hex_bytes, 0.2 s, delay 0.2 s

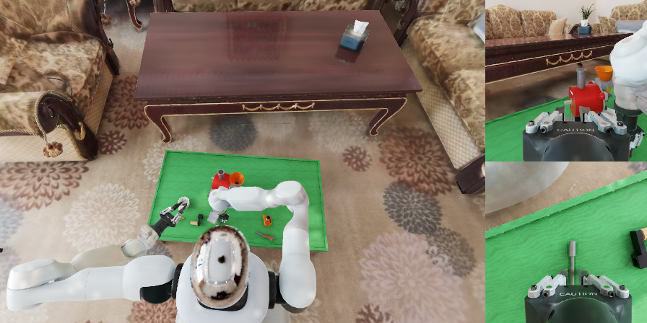R -85 1438 459, -1 100 -3, -91 0 41, 19. L -251 1199 465, 54 28 79, 82 4 -58, 25. Camera 1651, 2 86 51, 100 -2 0

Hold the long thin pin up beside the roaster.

8067FB801800800800CEA800800800800800800BF3
